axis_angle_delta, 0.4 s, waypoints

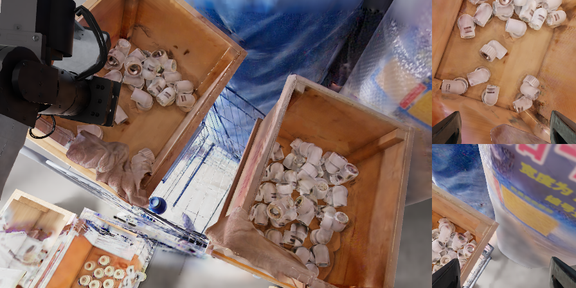R 267 -290 286, 74 8 -66, 12 -99 2, 69. L 341 379 274, 48 7 -88, -16 -97 -16, 69. Camera 62 178 704, 42 -1 -91, -1 -100 1

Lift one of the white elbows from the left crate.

right position: -1.0 6.5 0.9; rotation: -0.12 0.77 0.63 7.9; gripper: 6.8
left position: 9.5 -2.7 -12.8; rotation: 0.82 -0.10 -0.57 9.8; gripper: 6.8
